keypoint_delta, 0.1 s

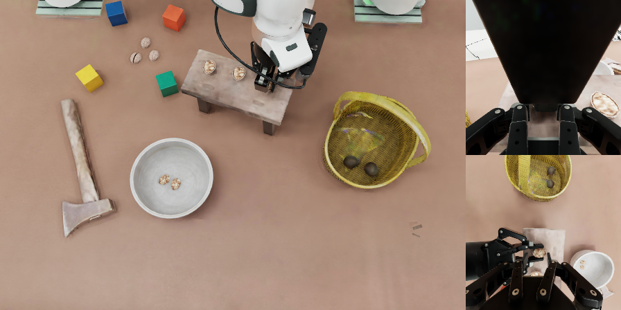R 74 796 448, -1 100 0, -34 0 -94, 49. L 76 825 446, -33 28 -90, -94 0 34, 32. Camera 1033, -1 95 31, 100 1 0

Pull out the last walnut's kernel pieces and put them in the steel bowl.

R499512497503500495505500504 L501502502529502489469502511
